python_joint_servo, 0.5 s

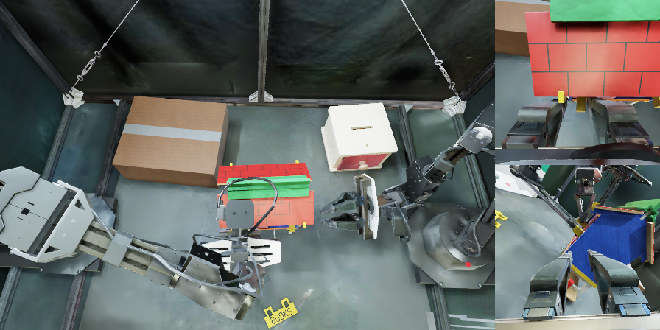R joints -44 21 73 119 94 133, 33 -154 122, -30 95 4, 71 20 68, 19. L joints -18 26 -8 36 91 -118, -11 39 138, 65 7 -76, 8 -100 -2, 22. Camera -154 8 792, 42 3 -91, 3 -100 -1
right.servo_j([-0.761, 0.366, 1.272, 2.086, 1.648, 2.325])
right.gripper.move(0.019)
left.servo_j([-0.314, 0.458, -0.141, 0.633, 1.591, -2.064])
left.gripper.move(0.022)

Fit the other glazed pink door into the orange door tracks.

right.gripper.move(0.018)
left.servo_j([-0.317, 0.464, -0.160, 0.632, 1.595, -2.053])
left.gripper.move(0.023)
